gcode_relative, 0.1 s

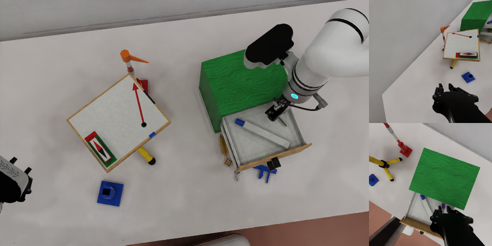R 357 -242 143, -1 0 -100, 42 -91 -1, 22. L 341 294 231, 52 -8 -85, -70 -62 -36, 25. Camera 171 13 935, 25 -6 -97, -23 -97 0

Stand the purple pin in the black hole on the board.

T1 G91 G1 X0.1 Y-0.5 Z-2.8 A0.0 B0.0 C0.0 S21.6
